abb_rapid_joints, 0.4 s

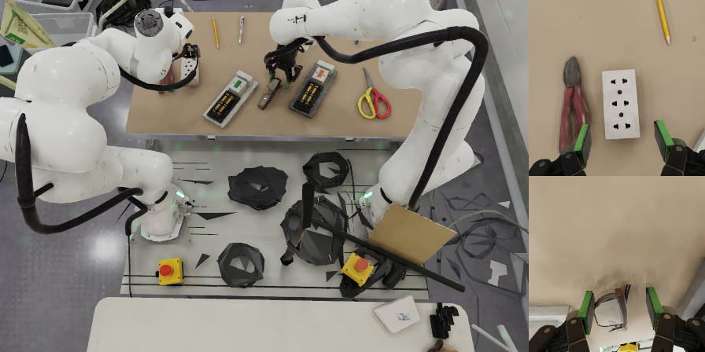R joints 23 20 13 -111 17 121 60, 429 -23 18, -30 17 -94, -50 -86 0, 55. L joints -6 -27 -6 -160 16 160 -31, 457 323 121, 47 4 -88, 8 -100 0, 70. Camera -315 11 987, 35 2 -94, 1 -100 -2
T_ROB_R: MoveAbsJ [23.2,20.1,13.0,-111.1,16.5,121.4,60.1], vmax, fine, tool0;
T_ROB_R: g_MoveTo 55.4;
T_ROB_L: MoveAbsJ [-5.8,-26.9,-6.0,-160.0,16.0,159.8,-30.9], vmax, fine, tool0;
T_ROB_L: g_MoveTo 69.6;

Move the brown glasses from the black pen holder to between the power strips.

T_ROB_R: MoveAbsJ [23.2,18.2,12.7,-109.9,16.2,118.3,60.9], vmax, fine, tool0;
T_ROB_R: g_MoveTo 58.1;
T_ROB_L: g_MoveTo 69.8;
